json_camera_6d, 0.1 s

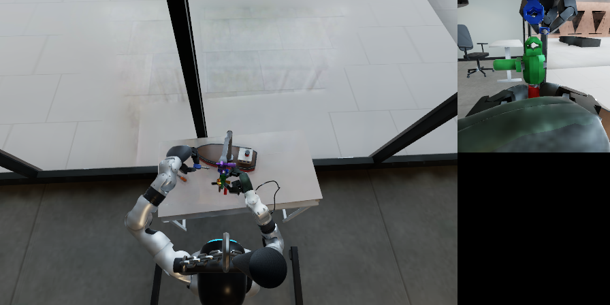R -20 114 941, -99 -11 4, 12 -90 43, 12, tips -28 77 130, -23 91 128, -57 44 58. L -131 54 887, 54 55 64, 29 -83 47, 16, tips 21 67 120, 22 87 124, 50 34 46. Camera 1100, 1 -42 -91
{"right": {"position": [-0.020, 0.114, 0.941], "rotation": [0.014, -0.427, -0.904, 0.118, -0.897, 0.426], "gripper": 0.012, "thumb": [-0.028, 0.077, 0.130], "index": [-0.023, 0.091, 0.128], "middle": [-0.057, 0.044, 0.058]}, "left": {"position": [-0.131, 0.054, 0.887], "rotation": [-0.790, 0.069, 0.609, 0.289, -0.834, 0.470], "gripper": 0.016, "thumb": [0.021, 0.067, 0.120], "index": [0.022, 0.087, 0.124], "middle": [0.050, 0.034, 0.046]}}

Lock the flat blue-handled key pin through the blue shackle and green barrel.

{"right": {"position": [-0.020, 0.114, 0.941], "rotation": [0.014, -0.427, -0.904, 0.118, -0.897, 0.426], "gripper": 0.000, "thumb": [-0.028, 0.077, 0.130], "index": [-0.023, 0.091, 0.128], "middle": [-0.057, 0.044, 0.058]}, "left": {"position": [-0.113, 0.049, 0.873], "rotation": [-0.771, 0.043, 0.635, 0.309, -0.848, 0.432], "gripper": 0.000, "thumb": [0.022, 0.067, 0.120], "index": [0.022, 0.088, 0.125], "middle": [0.050, 0.034, 0.046]}}
